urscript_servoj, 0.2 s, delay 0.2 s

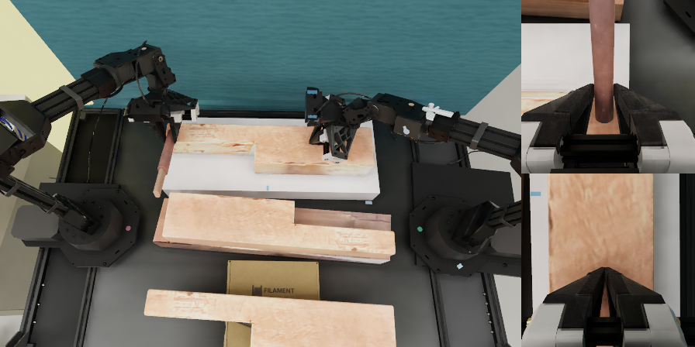R joints -29 -3 24 21 45 -46, 194 -87 154, 3 50 -87, 100 -1 3, 0. L joints 54 -1 20 -17 95 146, 183 256 171, -51 -1 -86, -1 100 0, 18. Camera -182 29 915, 35 1 -94, 2 -100 0
servoj([-0.5116, -0.0471, 0.4148, 0.3738, 0.7929, -0.8030]) # right
rq_move(255) # right
servoj([0.9464, -0.0113, 0.3405, -0.2962, 1.6591, 2.5418]) # left
rq_move(173) # left

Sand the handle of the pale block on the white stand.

servoj([-0.5084, -0.0161, 0.4212, 0.3708, 0.8000, -0.8026]) # right
servoj([0.9894, 0.0867, 0.3036, -0.3612, 1.7654, 2.5811]) # left
rq_move(255) # left
